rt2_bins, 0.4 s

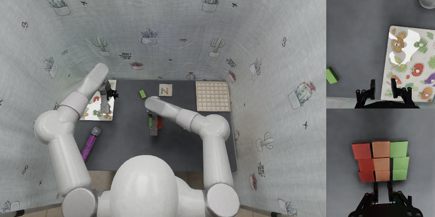R 482 7 15, 14 0 -99, 1 100 0, 18. L 544 266 144, 0 0 -100, -13 99 0, 31. Camera 64 -27 1223, 36 -1 -93, 0 -100 1

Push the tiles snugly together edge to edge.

0 122 128 127 128 128 128 195 128 128 128 128 128 128 145
